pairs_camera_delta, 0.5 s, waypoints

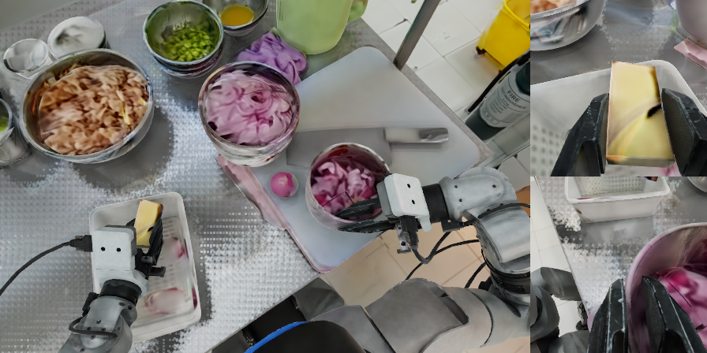R 111 65 477, -89 25 39, -10 -92 37, 11. L -188 77 533, 4 -69 73, 100 5 -1, 33. Camera 618, 0 -37 -93

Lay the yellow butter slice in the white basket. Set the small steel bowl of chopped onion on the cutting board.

R: position x=+16 y=+7 z=+41 rotation rx=-0.3 ry=+1.7 rz=+2.8 grip=-11 | L: position x=-5 y=+45 z=+44 rotation rx=-11.1 ry=-0.4 rz=-1.6 grip=-2
